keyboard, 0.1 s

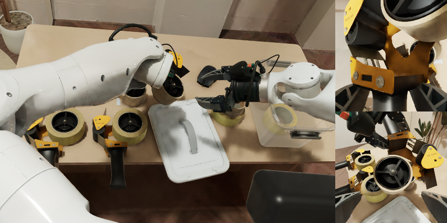R 201 612 521, -82 51 27, 32 1 95, 85. L 30 622 605, 0 72 69, -29 66 -69, 45. Camera 853, 14 81 57, 99 -17 0

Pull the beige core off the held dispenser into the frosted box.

L> d3 r2 s2 j1 x45
